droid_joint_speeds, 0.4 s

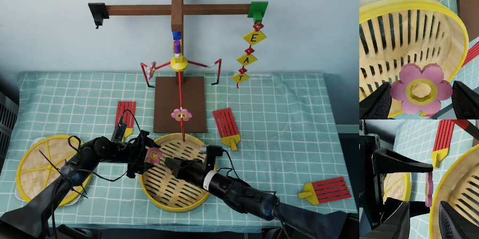R joints 54 79 -31 1 -19 58, 214 21 181, 51 75 -42, 21 -58 -79, 27. L joints -22 80 -45 -46 41 -55, 245 84 142, 18 -55 -81, 85 -33 41, 56. Camera 0 -10 949, 41 1 -91, 0 -100 -1

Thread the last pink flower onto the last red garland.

[0.00, 0.00, 0.00, 0.00, 0.00, 0.00, 0.74, 0.00, 0.00, 0.01, 0.00, 0.00, 0.02, 0.55]
